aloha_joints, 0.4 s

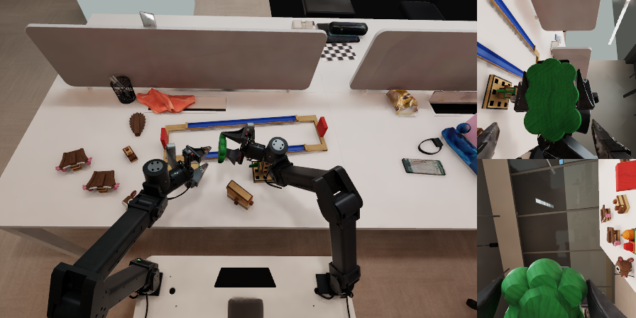R joints 30 121 71 61 -45 106, 413 78 216, 24 96 13, -12 16 -98, 70. L joints -13 65 36 18 29 -81, 339 128 227, 70 -68 -19, 12 -15 98, 84. Camera -93 41 915, 53 -2 -85, 0 -100 2
[-0.225, 1.136, 0.620, 0.312, 0.500, -1.416, 0.97, 0.522, 2.116, 1.244, 1.064, -0.792, 1.847, 0.80]

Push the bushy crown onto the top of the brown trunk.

[-0.286, 1.264, 0.692, 0.374, 0.443, -1.420, 0.98, 0.523, 2.116, 1.244, 1.064, -0.792, 1.847, 0.33]
